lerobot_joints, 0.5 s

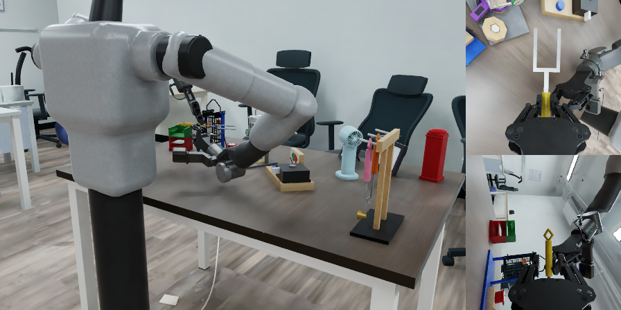R joints 66 25 -122 -84 -23 9 -58, 408 104 144, 37 88 29, -20 -23 95, 32. L joints -111 39 126 -78 -99 50 -42, 462 111 166, -8 -57 -82, -69 -56 45, 14. Camera -606 -781 417, 79 56 -26, 58 -81 0
{"right_j1.pos": 65.9, "right_j2.pos": 25.1, "right_j3.pos": -121.5, "right_j4.pos": -84.3, "right_j5.pos": -23.1, "right_j6.pos": 9.4, "right_j7.pos": -58.2, "right_grip.pos": 44, "left_j1.pos": -110.7, "left_j2.pos": 39.1, "left_j3.pos": 126.4, "left_j4.pos": -78.4, "left_j5.pos": -99.3, "left_j6.pos": 50.0, "left_j7.pos": -42.1, "left_grip.pos": 19}

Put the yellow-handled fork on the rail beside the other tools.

{"right_j1.pos": 65.9, "right_j2.pos": 24.4, "right_j3.pos": -120.8, "right_j4.pos": -83.8, "right_j5.pos": -23.0, "right_j6.pos": 9.4, "right_j7.pos": -57.8, "right_grip.pos": 44, "left_j1.pos": -110.7, "left_j2.pos": 39.0, "left_j3.pos": 126.4, "left_j4.pos": -78.4, "left_j5.pos": -99.3, "left_j6.pos": 49.9, "left_j7.pos": -42.1, "left_grip.pos": 0}
